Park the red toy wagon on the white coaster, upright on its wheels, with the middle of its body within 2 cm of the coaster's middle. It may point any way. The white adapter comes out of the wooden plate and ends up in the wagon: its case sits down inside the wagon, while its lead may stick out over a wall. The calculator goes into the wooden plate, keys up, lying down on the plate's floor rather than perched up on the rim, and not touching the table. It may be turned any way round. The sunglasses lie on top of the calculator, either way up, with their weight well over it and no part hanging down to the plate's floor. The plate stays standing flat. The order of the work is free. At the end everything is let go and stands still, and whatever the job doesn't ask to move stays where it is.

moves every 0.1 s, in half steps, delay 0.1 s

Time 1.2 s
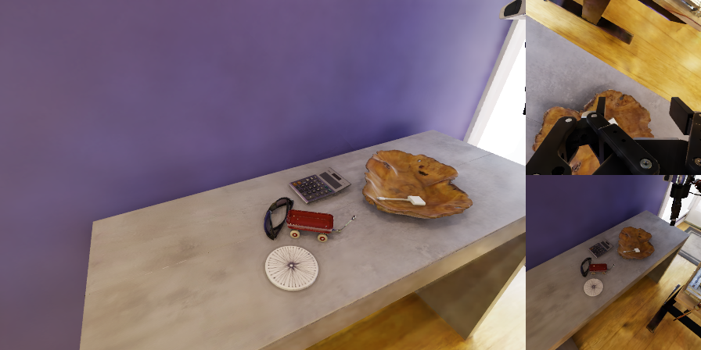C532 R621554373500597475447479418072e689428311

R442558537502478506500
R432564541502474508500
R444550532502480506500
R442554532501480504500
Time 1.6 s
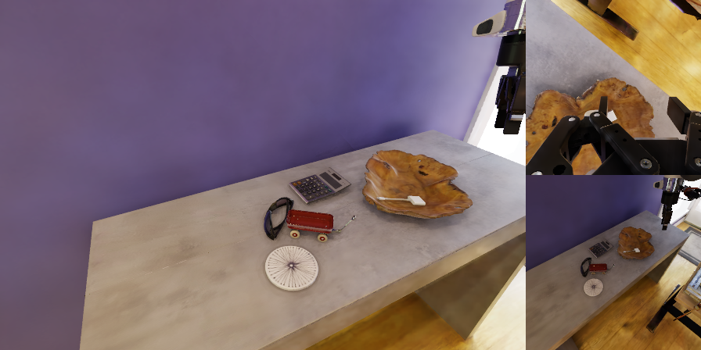C532 R615562378500597477456479413067e680428320

R439558535502478506500
R432566539502474508500
R444552532500480506500
R443558534502480506492
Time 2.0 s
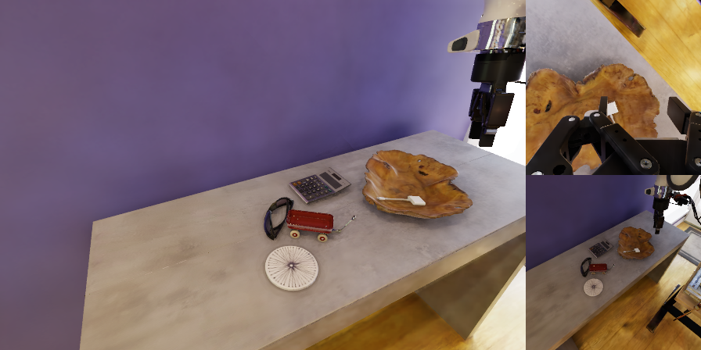C532 R609570382501598478466480408067e671430329

R438560538502478506492
R431568542502476508494
R442554532502480506500
R446558529502482506500
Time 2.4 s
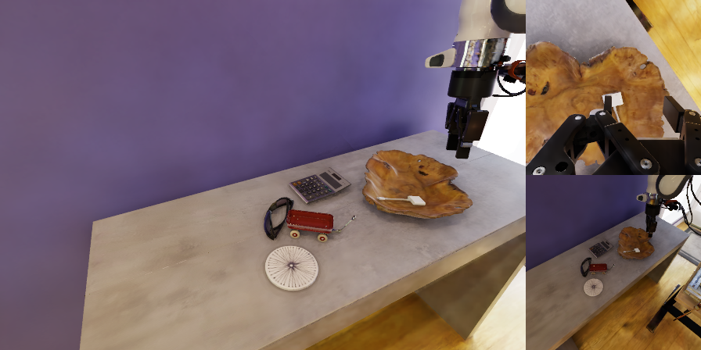C532 R602578386501598480475481405059e662433337

R452556528502482508500
R455552525502482508500
R458548522502482508500
R462540521502486506500
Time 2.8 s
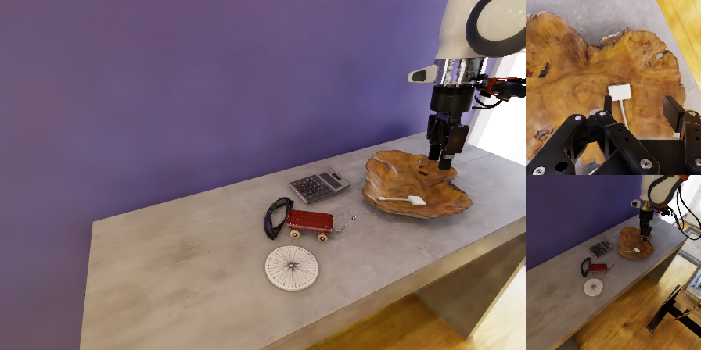C532 R597586389501598481484482403059e656437343

R469526517499490504500
R476522513499492504494
R482520509502492506494
R485520506502492506495
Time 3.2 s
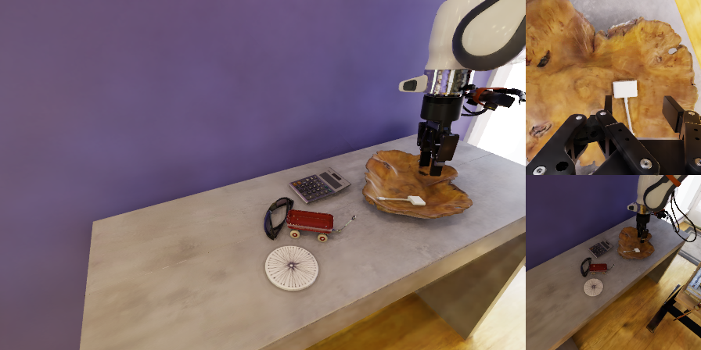C532 R595590391501598482488482402055e652440346

R487520506502494506500
R488520503501494504500
R489520505501494504500
R489516505499494504500
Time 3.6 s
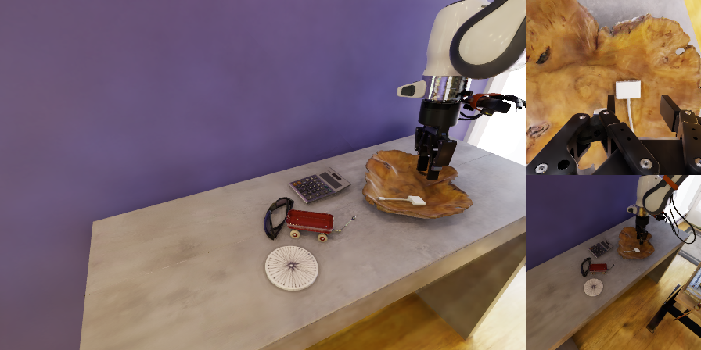C532 R595593391501598482491483402053e650441347

R489510505499496504500
R487504506
R488502508
R488500508
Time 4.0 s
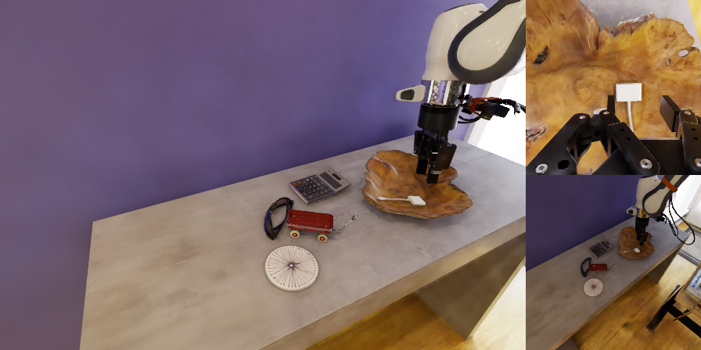C532 R595594391501598482492482402053e650442348

R488500508
R491500505
R495500504
hold
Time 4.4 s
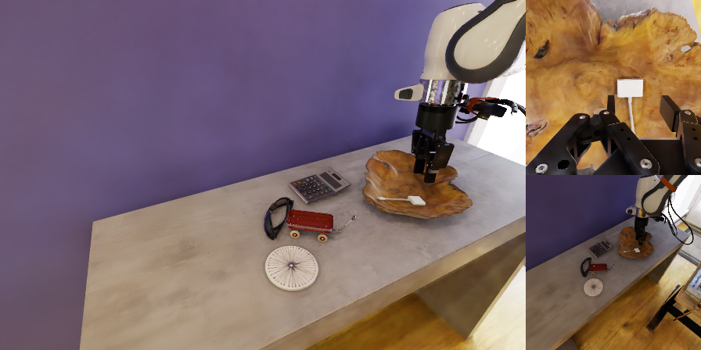C532 R594594391499598482493482402053e649442348

hold
hold
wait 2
R497516497502498499500
R496532493502496501500
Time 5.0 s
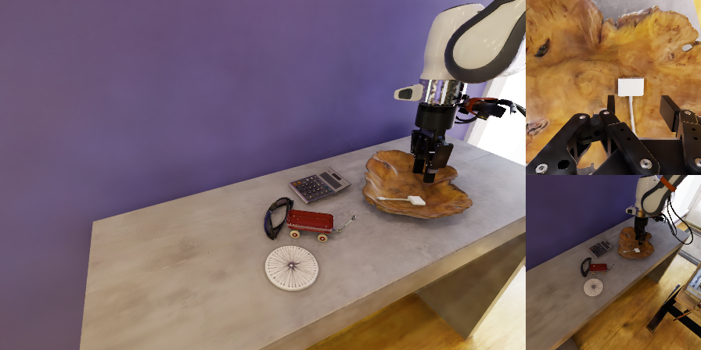C532 R593594391499598482493482402053e649443349

R495548491
R497556488
R499552490500496500500
R498544492
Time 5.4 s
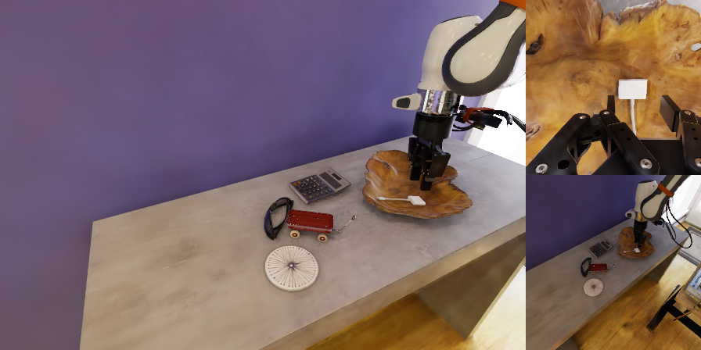C532 R593601390499599483495483402053e646445351

R496536495
R497528497
R498520499
R498516499
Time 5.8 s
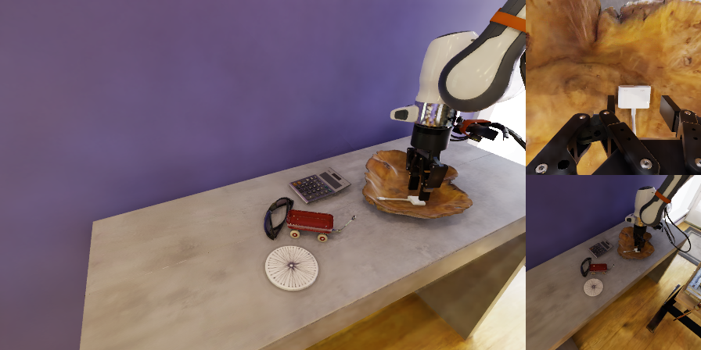C532 R593606389499599483496483402053e644448354

R498516501
R499518498
R499520498
R499516498
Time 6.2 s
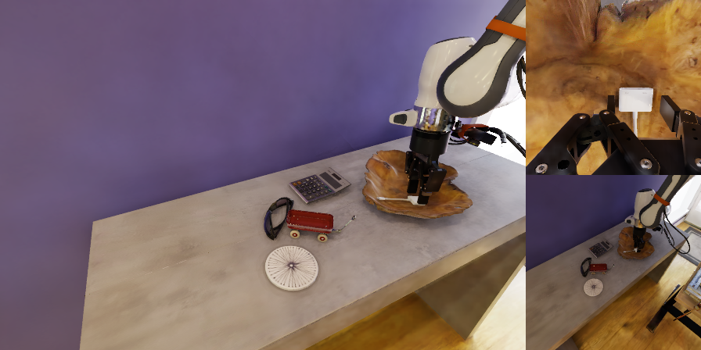C532 R592609388499599483496483402053e642450355

R500510500
R499504502
hold
hold
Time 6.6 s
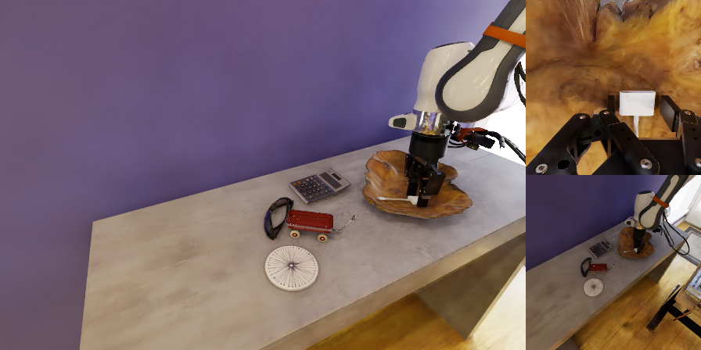C532 R592610388499599483496483402053e642451355

hold
hold
R501500498500500500460
R501500498500500500460
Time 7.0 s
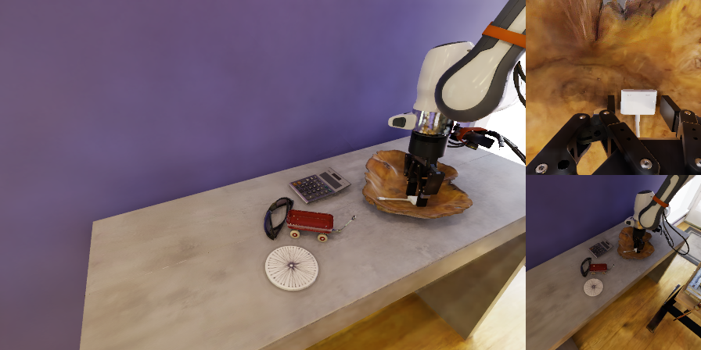C532 R592610389499599483496483402051e642451355

R501500498500500500460
R501500498500500500461
R501500498500500500463
R501500498500500500463
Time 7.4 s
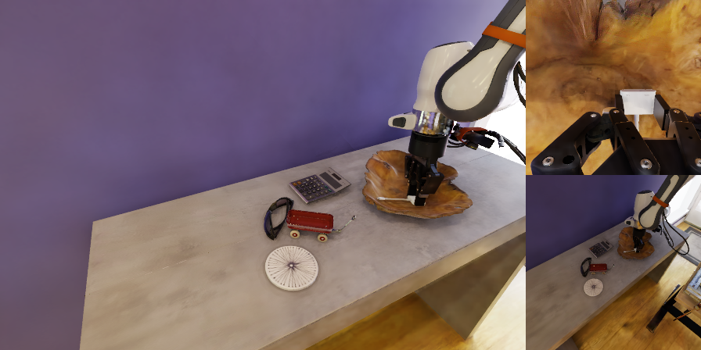C532 R592610389499599483496483402037e642451355

R501500498500500500463
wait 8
R502480499
R502458499502502499490
R501420498504504499490
R499384498506506498490
R471368485507508496490
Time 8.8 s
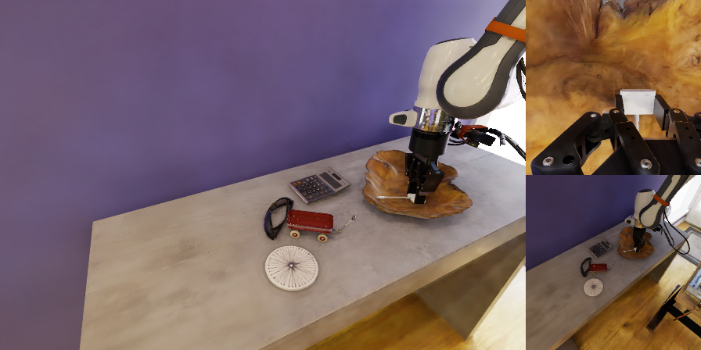C532 R591605389497599484495484401037e644448352

R445368473509510495490
R426402464511508493490
R419438462509508494490
R418468466509508494490
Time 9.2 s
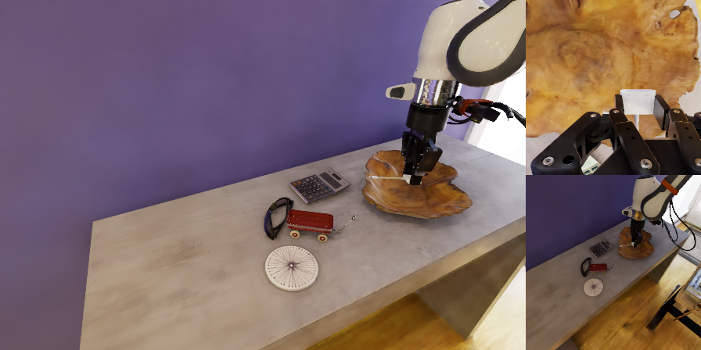C532 R581590384496599488492488401037e647442345

R442486485506508492490
R437494490506506492490
R430498494506506492490
R414500490506508492490
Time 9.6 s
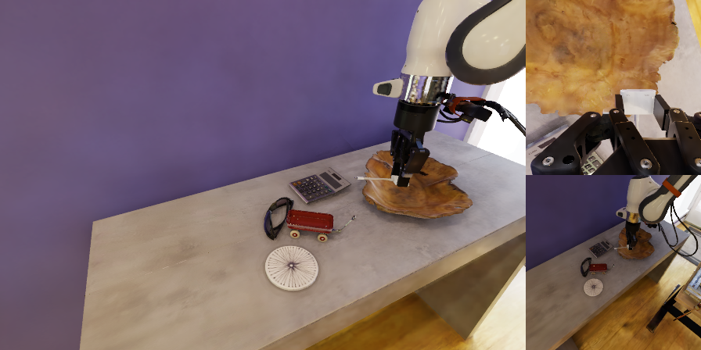C532 R572588379496599490491490401037e645442342

R430502494504506493490
R426502493506506492490
R422502494506506492490
R411500491508508492490
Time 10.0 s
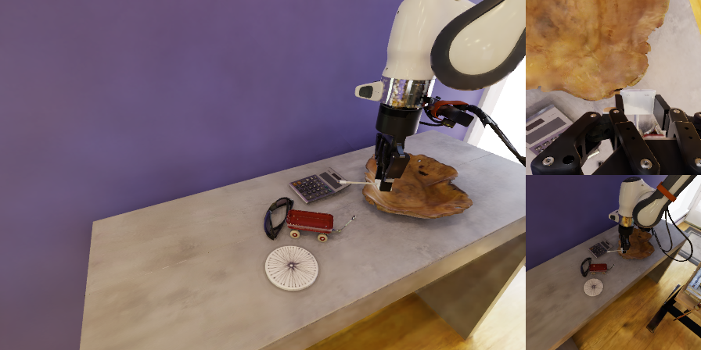C532 R562588376496600491489491401037e640444341

R428500495506506492490
R424500494508506492490
R422502494508506492490
R411500491511508493490
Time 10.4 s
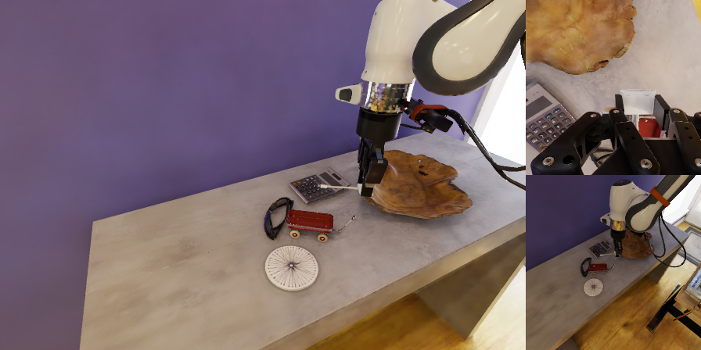C532 R549588371497600493487492401037e634448340

R427500497509506494490
R429502497509506494490
R434504499510506491490
R436504503510506491490
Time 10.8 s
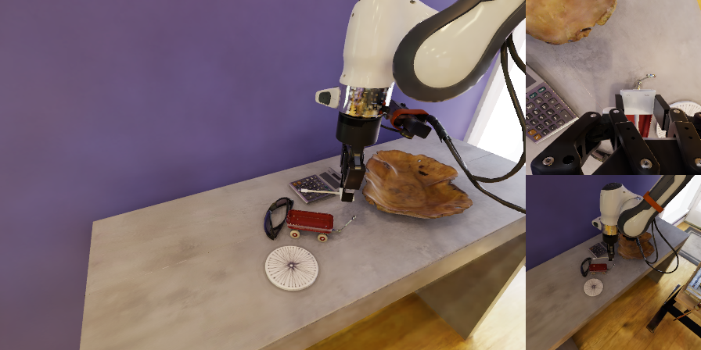C532 R540588368496600494485493401037e630452339

R440504502510506491490
R449502503509506494490
R461502509509506494490
R473506514509506494490
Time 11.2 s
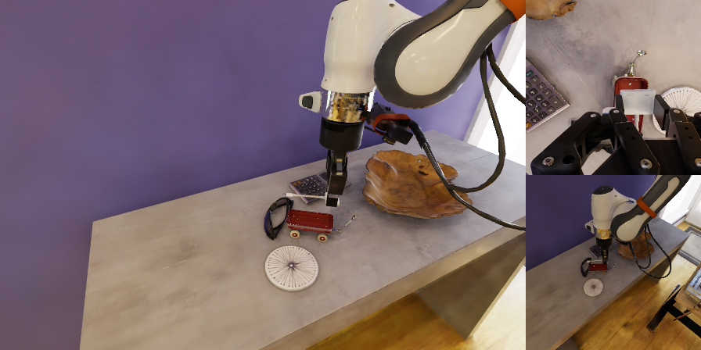C532 R532589365497600495483495402037e626456338

R481510515509504494490
R485514514511504493490
R487514514511504493490
R485514512511504493490
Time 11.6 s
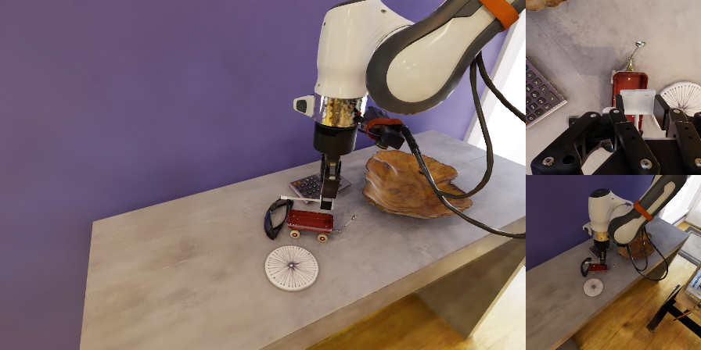C532 R530592365497600496483496402037e624458338

R483514513509504494490
R485508514509504495490
R488504518509504495490
R490500517509504495490
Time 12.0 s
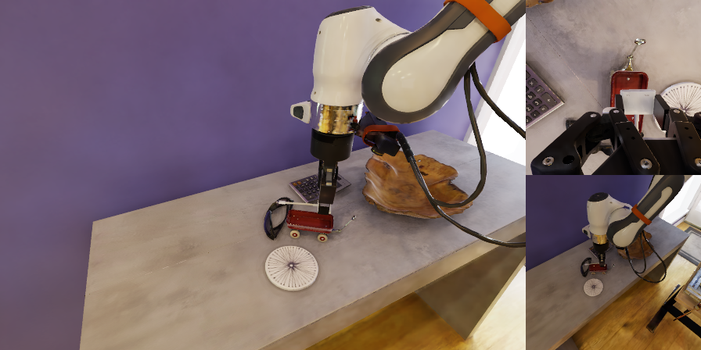C532 R529594365498600496482496402037e622459338

R492496517509502495490
R492496515509502495490
R492496515509502495490
R493496512507502496490
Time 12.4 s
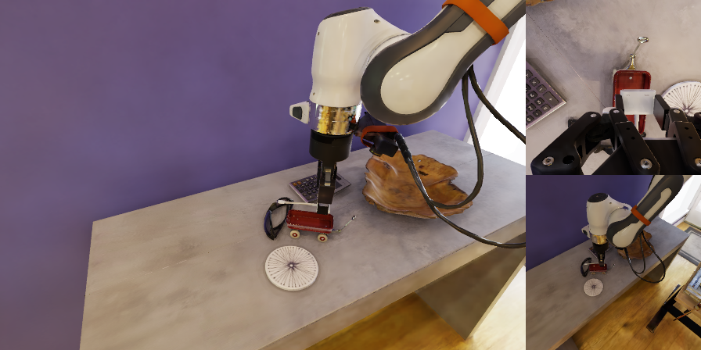C532 R529594366498600498482497402037e622460338

R498498507
R499500504
hold
hold
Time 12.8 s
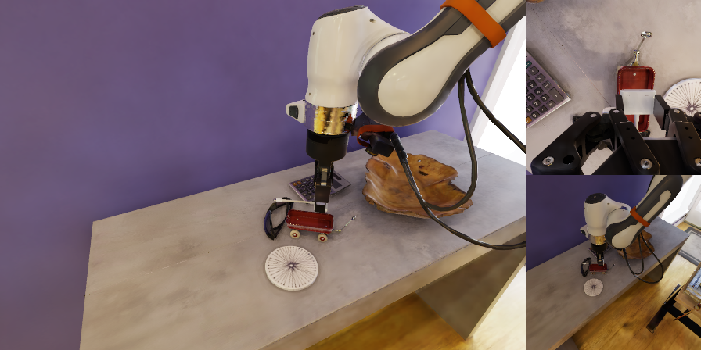C532 R528593367500600501481500402037e621461337

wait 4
R503510495498502501490
R506522492498506501490
R506522492
R504528493
